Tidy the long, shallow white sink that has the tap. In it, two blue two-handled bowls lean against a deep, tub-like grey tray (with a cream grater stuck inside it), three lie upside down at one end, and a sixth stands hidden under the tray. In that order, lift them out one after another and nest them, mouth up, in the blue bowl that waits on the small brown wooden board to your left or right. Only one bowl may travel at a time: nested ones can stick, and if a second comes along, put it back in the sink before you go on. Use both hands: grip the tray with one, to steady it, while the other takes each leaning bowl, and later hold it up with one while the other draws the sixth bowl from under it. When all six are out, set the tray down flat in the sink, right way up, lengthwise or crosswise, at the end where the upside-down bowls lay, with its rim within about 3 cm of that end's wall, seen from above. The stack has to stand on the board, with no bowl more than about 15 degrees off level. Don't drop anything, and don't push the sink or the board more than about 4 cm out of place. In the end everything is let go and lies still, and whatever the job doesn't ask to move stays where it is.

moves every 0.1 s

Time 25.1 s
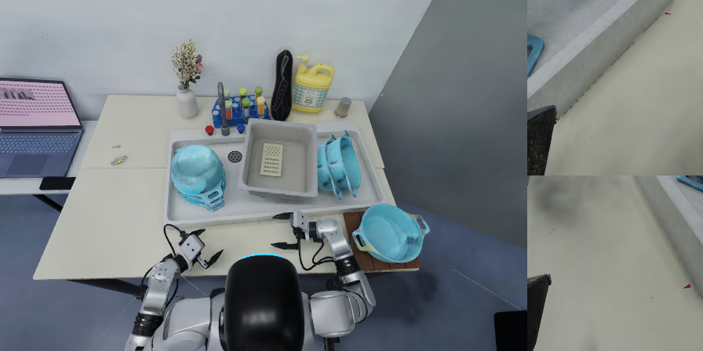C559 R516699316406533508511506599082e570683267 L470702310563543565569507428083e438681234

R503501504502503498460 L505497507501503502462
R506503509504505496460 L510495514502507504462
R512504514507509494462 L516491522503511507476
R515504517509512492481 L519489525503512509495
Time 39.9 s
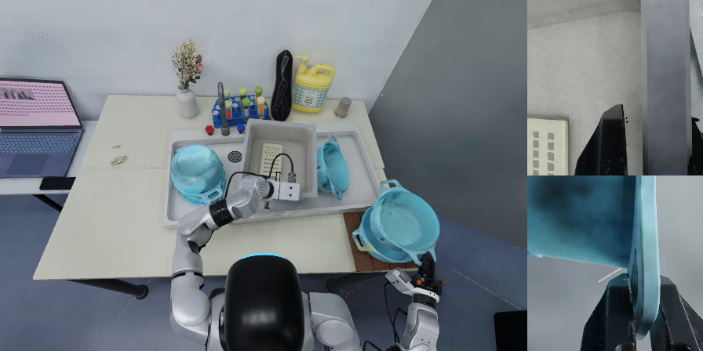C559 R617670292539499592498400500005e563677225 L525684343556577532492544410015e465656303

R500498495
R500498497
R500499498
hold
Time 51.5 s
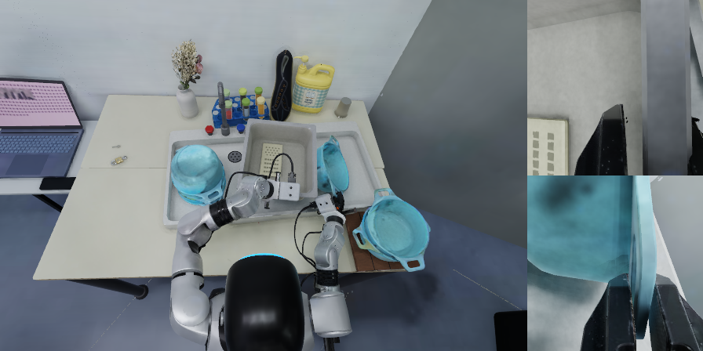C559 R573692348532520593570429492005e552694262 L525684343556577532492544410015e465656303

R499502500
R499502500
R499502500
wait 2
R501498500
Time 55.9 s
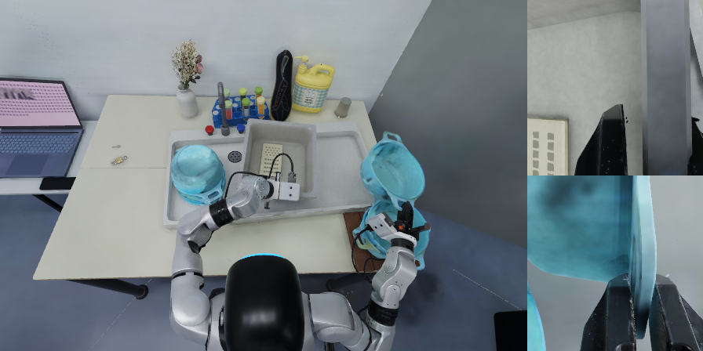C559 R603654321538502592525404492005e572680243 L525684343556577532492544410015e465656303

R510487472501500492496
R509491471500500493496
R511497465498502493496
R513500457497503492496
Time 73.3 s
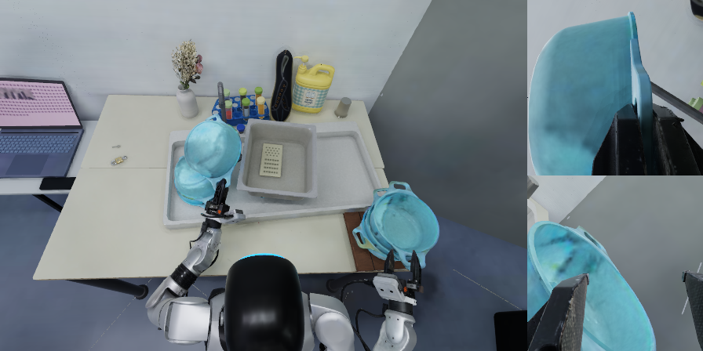C559 R591655292525488596564428474044e550669213 L479667345523457587553581525005e444688265

R493500527506494514500 L501499500502509486496
R494502527505494514500 L500496501501509486496
R493502532505492514500 L500494502501510485496
R492501531505492512500 L500494502501509486496
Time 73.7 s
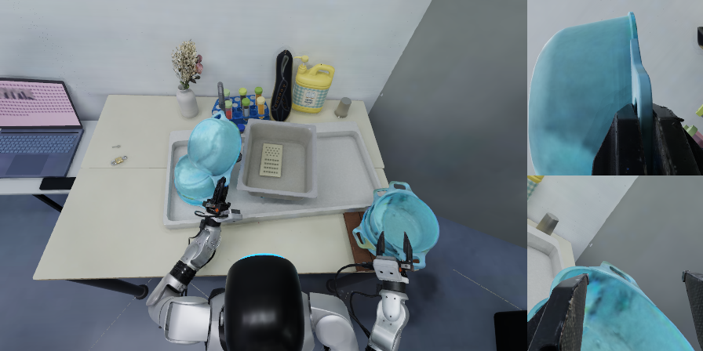C559 R589655303518485597577441476044e558673218 L479664345525450583567571523005e444688267

R491503531504493513500 L499493502501510485496
R489503534504492515500 L499491503500511483496
R489502529504493513500 L499492503500509485496
R487502528503493514500 L498489503499509484496
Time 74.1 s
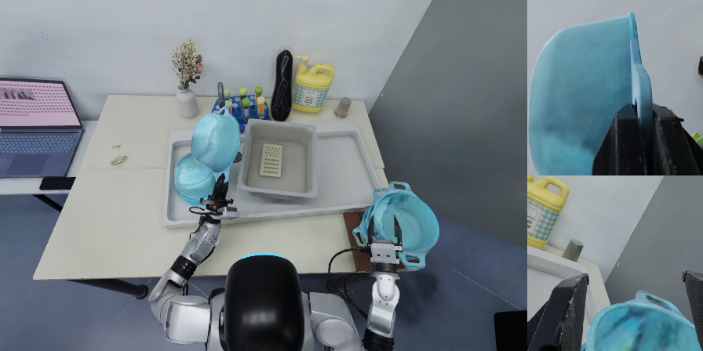C559 R585655312513483598586453480044e564676225 L480661346525444579578560518005e445688269

R485501532503492516500 L496486504499510482496
R486500527502492513500 L497489503499509485496
R484501526502492514500 L496487503498509484496
R480501528502491516500 L495483502498510483496
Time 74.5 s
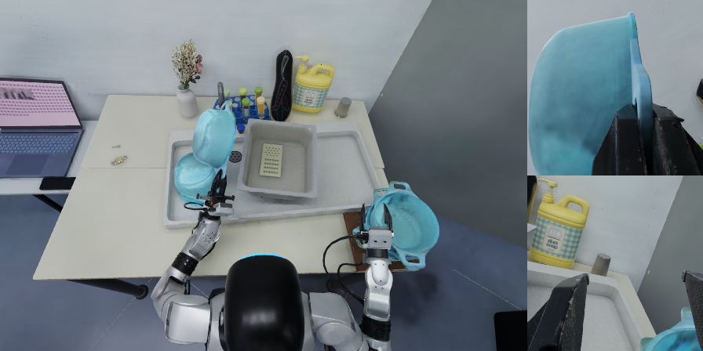C559 R581655321508482598594469487044e568679232 L478657347522440577588547511005e446688271

R482499524502492512500e512502521 L496485502498509485496
R480500523500492513500e511501521 L497481500499509484496
R475497525501491515500 L497478500498510482496
R479496520502493513500 L498481500498509485496
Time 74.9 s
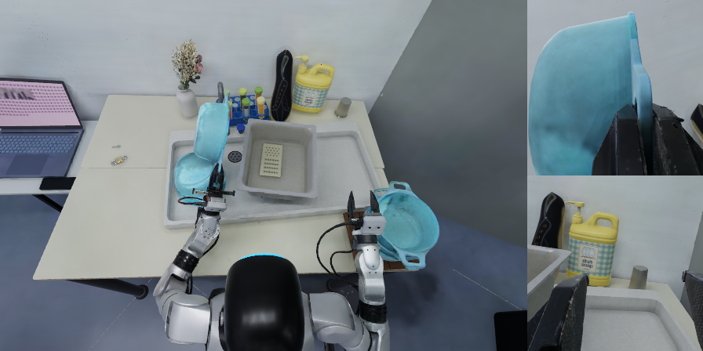C559 R574654330502480598599486496044e571680241 L477650348517437576595530503005e447688273

R476498520500492513500 L504482500498509485496
R472496522500491515500 L512480499497510483496
R476495518501492512500 L511483498498509486496
R474496517500492512500 L514491497498507491496
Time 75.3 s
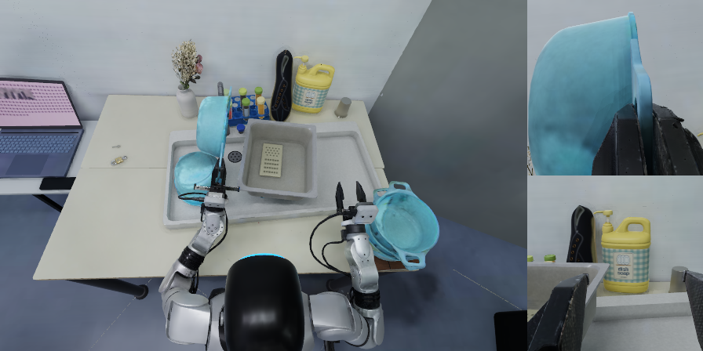C559 R565653337496480598600504505044e571683250 L479643348512436576599512494005e450688275

R469494518499491515500 L518498498499505495496
R473493515500492512500 L518499498499504497496
R471495514499491512500 L513500498500504500496
R467492516499490515500 L507501499
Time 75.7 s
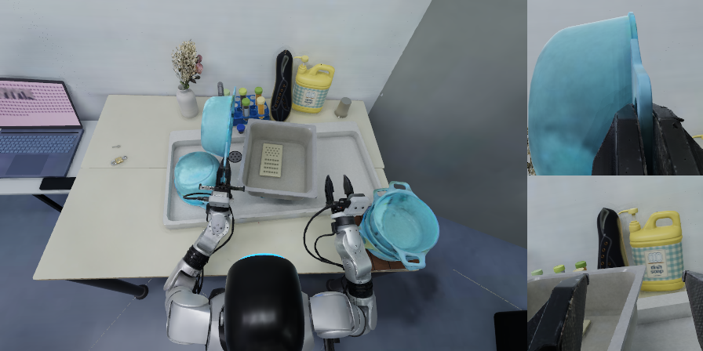C559 R558652341492481598598518512044e570684257 L482643348510436576599508493005e452689276

R472491513500492512500 L507500498500503500496
R471492512498491512500 L506500498500503500496
R467490513498490514500e493499527 L506500498500503500496
R472489511500491511500 L505500498500503499496
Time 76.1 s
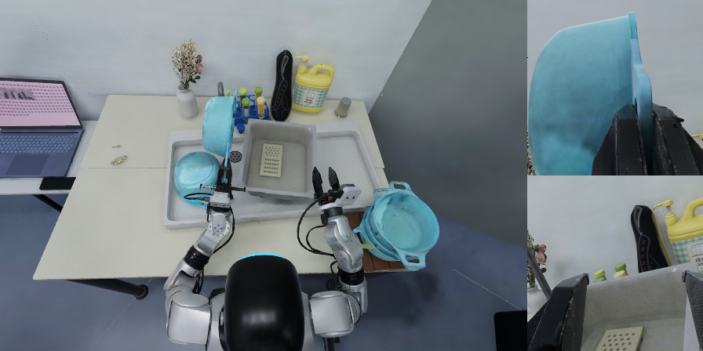C559 R548649345485481597591535521044e567686266 L482643348511436576599509493005e452689276

R470490510498491512500 L503499499
R466486510498490515500
R458481510497486518500
R457482509496486518500
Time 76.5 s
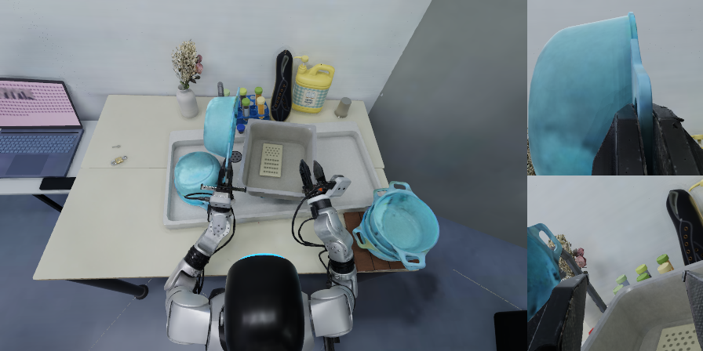C559 R538646349478481596580552529044e563686274 L483643347512436576599508491005e453689276

R457481507496485517500
R457480506496485517500
R458479504495485516500
R457477502495485516500
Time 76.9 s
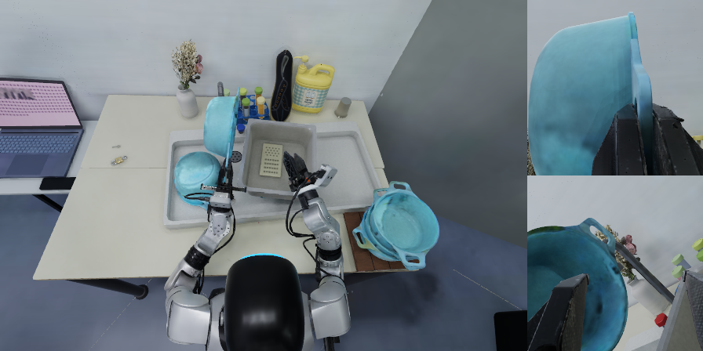C559 R523640351466482592559572536044e554684284 L483643347512436576599508491005e453689276

R457476500495485516500
R457475500494485516500
R457474501495484516500
R457475501495485515500
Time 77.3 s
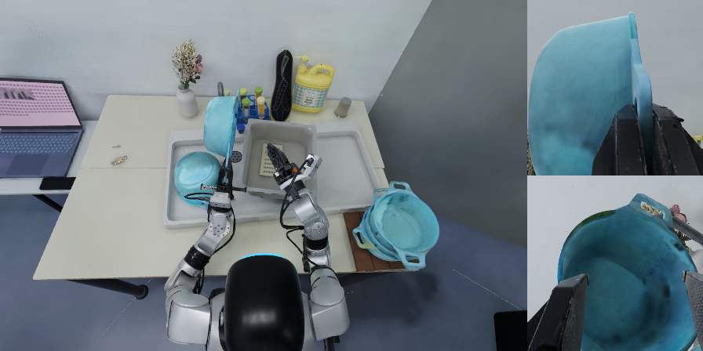C559 R510633352455482587536586537044e545681291 L483643347512436576599508491005e453689276

R468482500497489510500
R472483501499491507500
R473482501500492506500
R471480501500492507500e477488510
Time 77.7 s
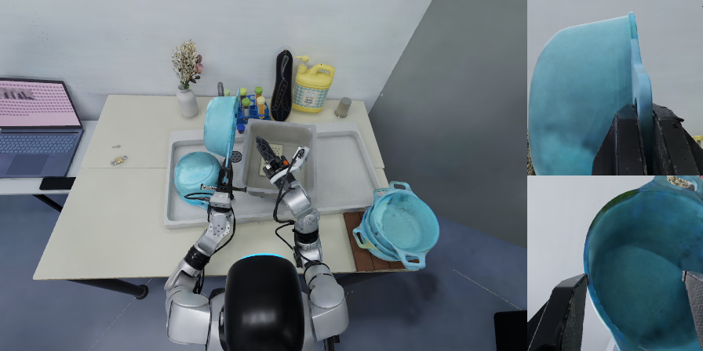C559 R503631354450481585524591534044e539678294 L483643347512436576599508491005e453689276

R474481500501493506500e479489508
R479483499502494504500
R486485499503497501500
R486485498503497500500
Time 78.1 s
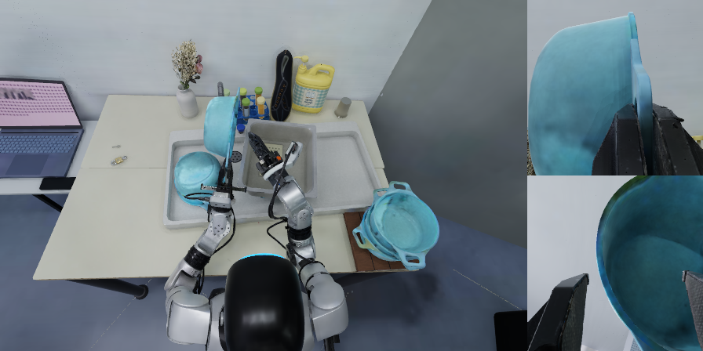C559 R498628355446481582515594532044e534676295 L483643347512436576599508491005e453689276

R486484498504497500500
R485484499504497500500
R485485499504497501500e487491504
R485484499504497501500e486490504
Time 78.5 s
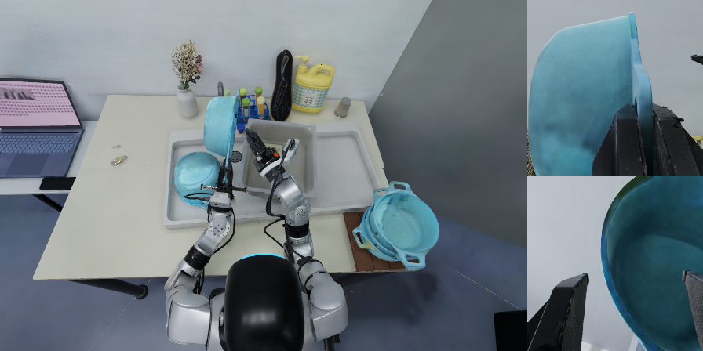C559 R495627356445480581512594531044e532675296 L483643347512436576599508491005e453689276

R487485498504498499500
R490486497505499498500
R490487494505498498500
R490486493505498498500
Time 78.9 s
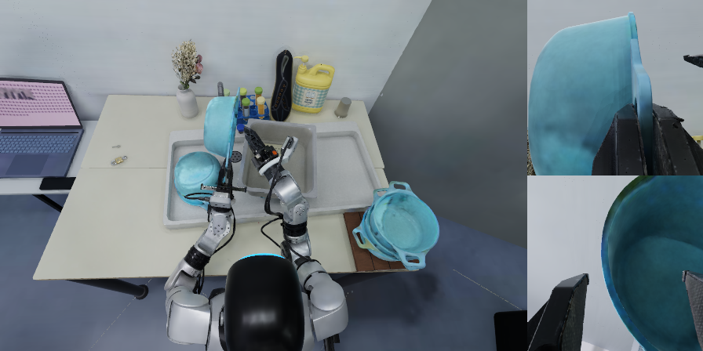C559 R495627357446480582512594531044e530674296 L483643347512436576599508491005e453689276

R490487493505498498500
R490487493505498498500
R492491495503499499500
R494494496
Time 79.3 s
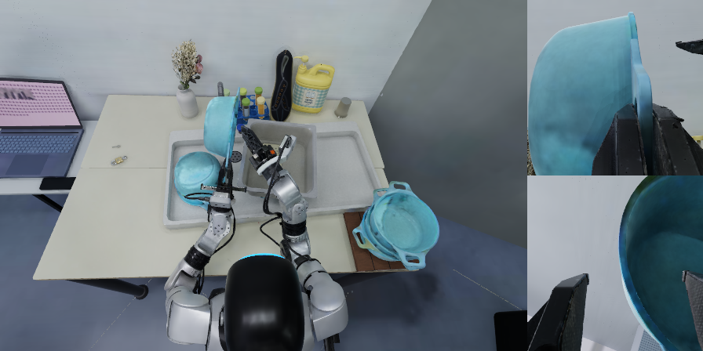C559 R493624356444478580512593534044e530673296 L483643347512436576599508491005e453689276

R497496498
R500498499
hold
hold
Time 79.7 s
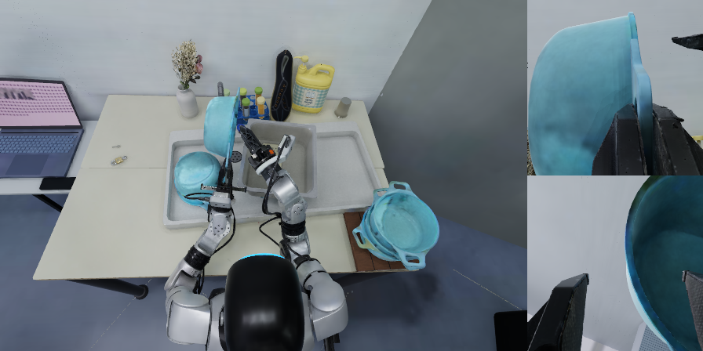C559 R493624356444478580512593534044e530673296 L483643347512436576599508491005e453689276

hold
R497498507502499500500
R493496513503498501500
R488496520502498501500
R487498521
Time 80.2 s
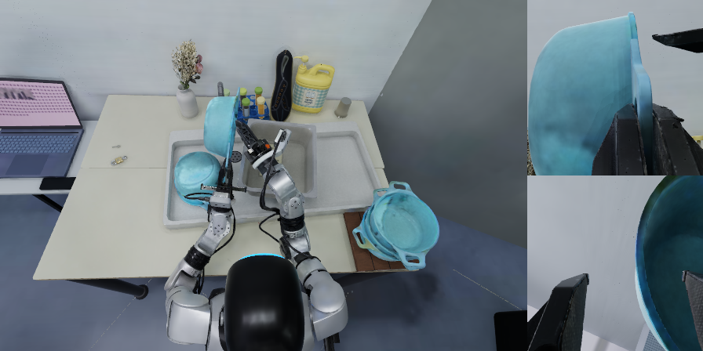C559 R489622359442474578511592538044e529670298 L483643347512436576599508491005e453689276

R490498520
R493499517500500500500
R494499514
R496499512
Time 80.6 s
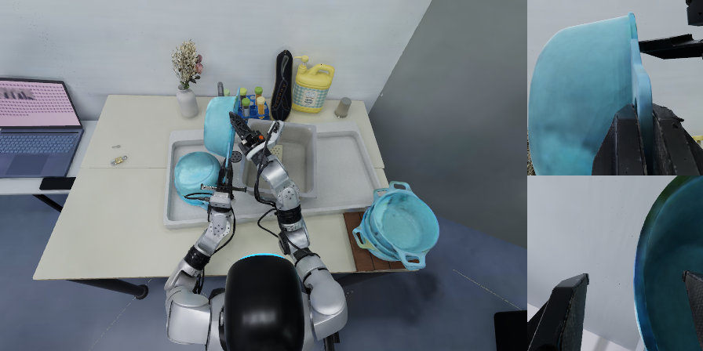C559 R486621364442474577511592538044e528666300 L483643347512436576599508491005e453689276

R497498510
R497498509
R498498509
R500499506
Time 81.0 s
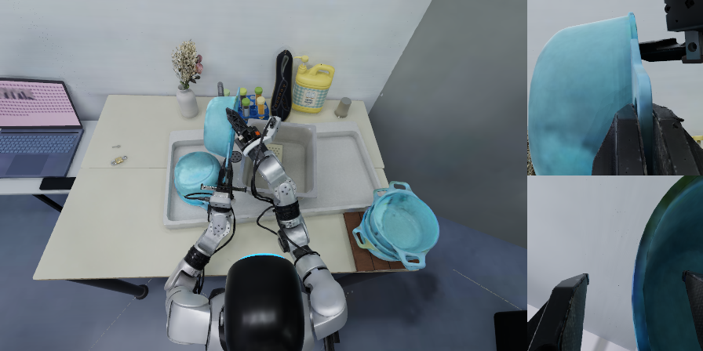C559 R484621367442475577511592538044e527663301 L483643347512436576599508491005e453689276

R500498505
R500497505
R500497504
R502498503
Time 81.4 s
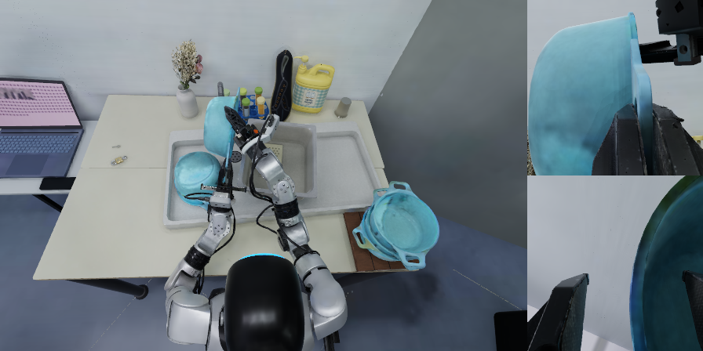C559 R483620368442475577511592538044e527662301 L483643347512436576599508491005e453689276

R503498502
R502498501
R502498501
R502497501
R501498501
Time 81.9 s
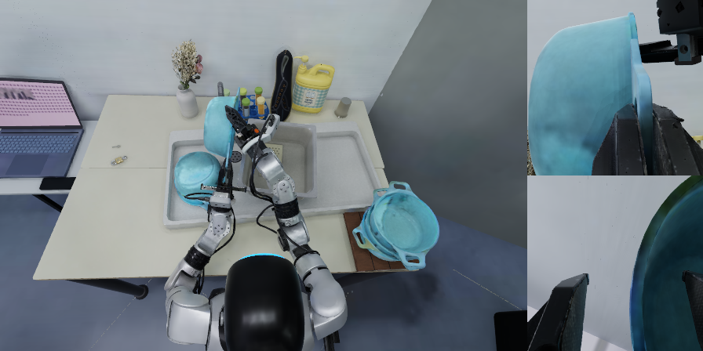C559 R483620368442475578511592538044e527662301 L483643347512436576599508491005e453689276

hold
hold
hold
R501500500500500501460
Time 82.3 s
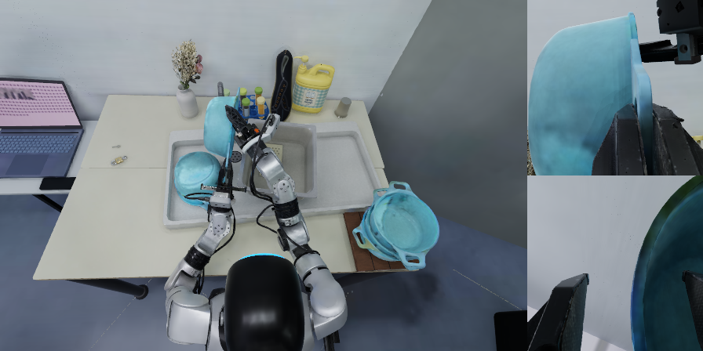C559 R483620369442474578510592538037e527662302 L483643347512436576599508491005e453689276

R500500500500500500460
R500500500500500500470
R500500500500500500490
R500499499501500500492
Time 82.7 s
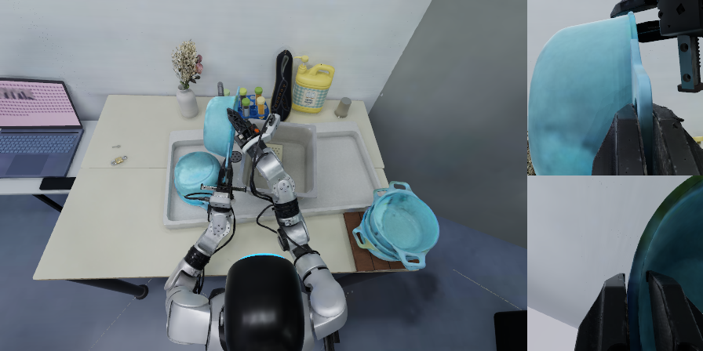C559 R483620369442475578511592538008e527662302 L483643347512436576599507491005e453689276

R500499500500500500492
R500499500500500500492
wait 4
L500501500500500501531
L500501500500500501531
L499502501499499500522
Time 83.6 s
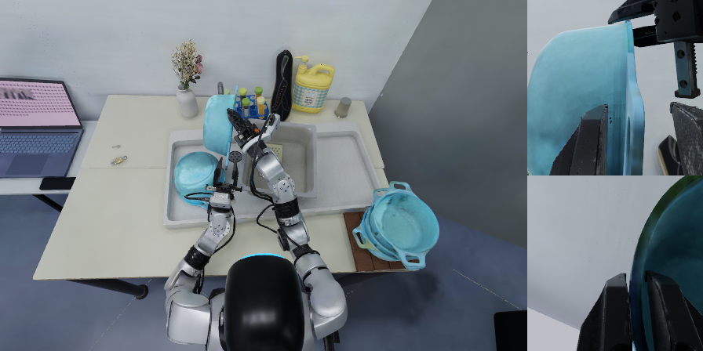C559 R484620369442475578511592537007e527662302 L483642347513435575599508490032e453689276

L499502501
L499502501
L499502501
L499502501
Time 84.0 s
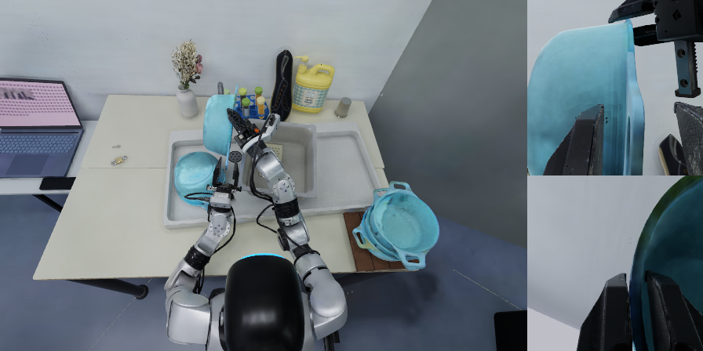C559 R483620369442475578511592537007e527662302 L483642347512436576599508490035e453689276

L498509493
L497516484
L499522475501500503500
L501523471502501505500
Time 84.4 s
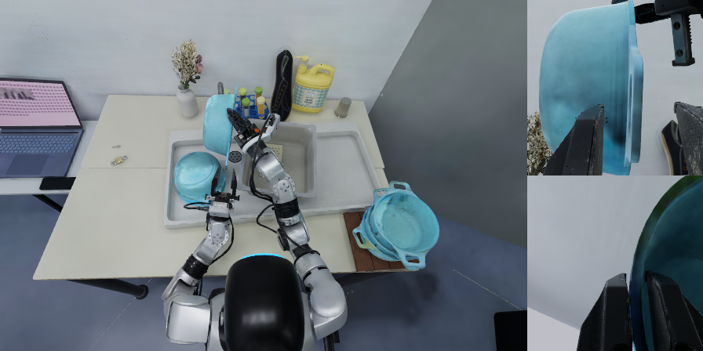C559 R483620369442475578511592537007e527662302 L482650342512438577599510492035e451691269

L502524472501501506500
R508502499503501498494 L507525477500499512500
R516504499505502495494 L512528483500498517500
R528508497508503490494 L514527489499498520500
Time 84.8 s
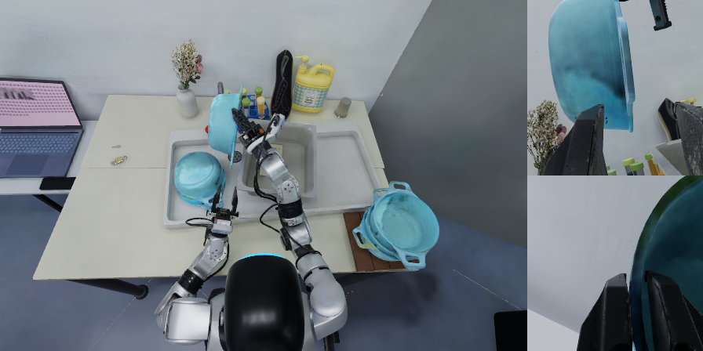C559 R488621369443474578515590541007e530663302 L484659335520441578597525494035e448692261

R532511495509504486494 L513527493498498520500
R527509494508503487494 L510522495498498516500
R526508491508502488494 L509522496497497515500
R530509491508502487494 L509523497496497516500
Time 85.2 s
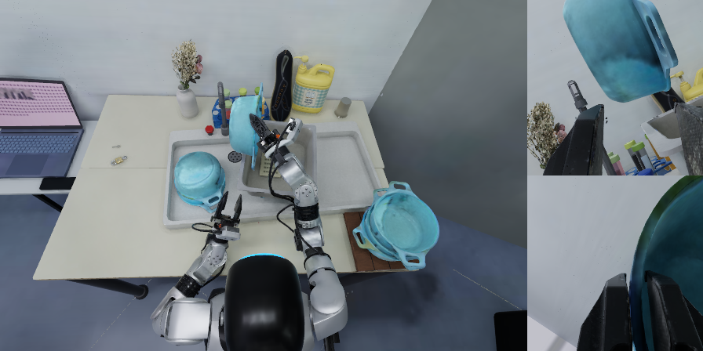C559 R500624368443475579532581549007e540667301 L487667333529448580590544496035e447692258

R529509492507502488494 L508521498496497514500
R529507490507502489494 L509518497497498514500
R532508488507502489494 L509519498496498515500
R533508489506503489494 L508518498496498515500
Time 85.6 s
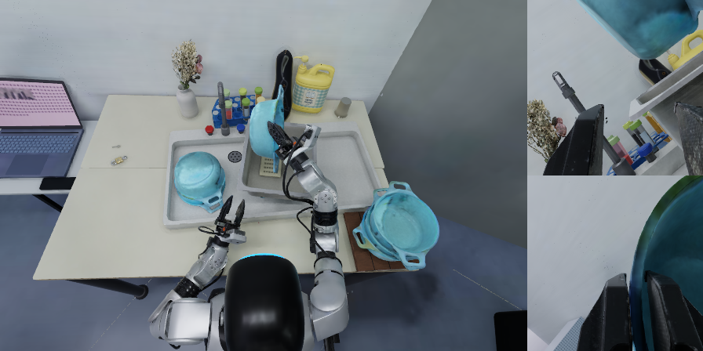C559 R510627365443477579545571554007e549669299 L489672333534456583582557497035e446691256

R533506488506503489494 L507517499495497515500
R534506486506503489494 L507517499495497515500
R535507487506503489494 L507516499495497514500
R535505485506503489494 L506515500495498515500
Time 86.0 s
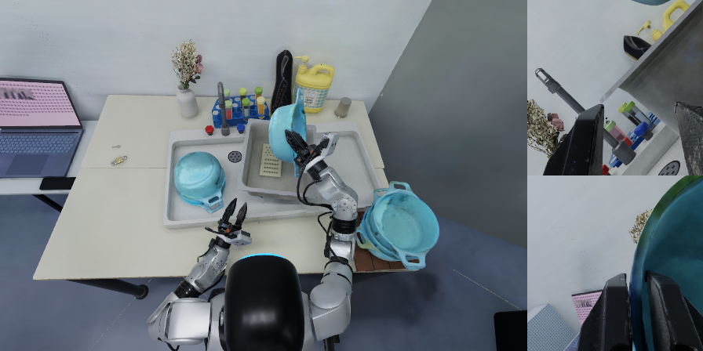C559 R521629361442480579558558557007e559669295 L491678333538466586570571497035e445691255

R537503484506504488494 L506515500494497515500
R537503485505505489494 L505513500494497514500
R537501484505505489494 L504513501493497514500
R539499482505505488494 L503513502492497515500
